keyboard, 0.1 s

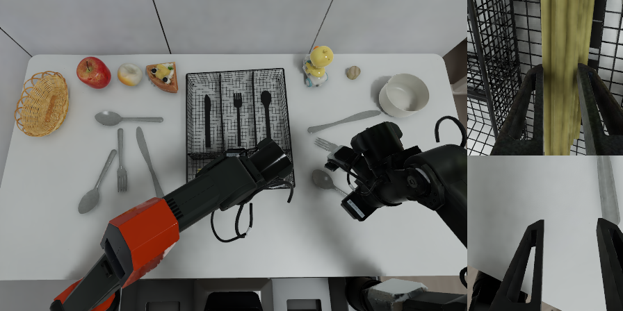R 265 601 78, 0 100 0, 77 0 64, 26. L 12 650 147, 0 93 36, 4 36 -93, 16. Camera 699, 1 96 27, 100 -1 0

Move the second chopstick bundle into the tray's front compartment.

L> f4 k1 x6
